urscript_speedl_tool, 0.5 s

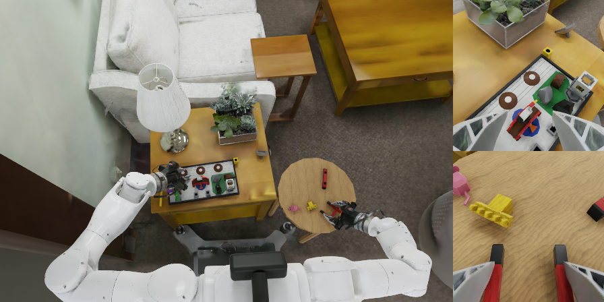R 474 1410 314, -53 71 47, 66 1 75, 65. L -177 1203 423, 49 74 46, 77 -12 -63, 40. Camera 1433, -1 92 40, 100 1 0

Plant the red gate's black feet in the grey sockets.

speedl(in_tool([0.065, -0.001, -0.064, 0.00, 0.00, 0.00]), a=5) # right
rq_move(126) # right
speedl(in_tool([0.000, 0.000, 0.000, 0.00, 0.00, 0.00]), a=5) # left
rq_move(162) # left
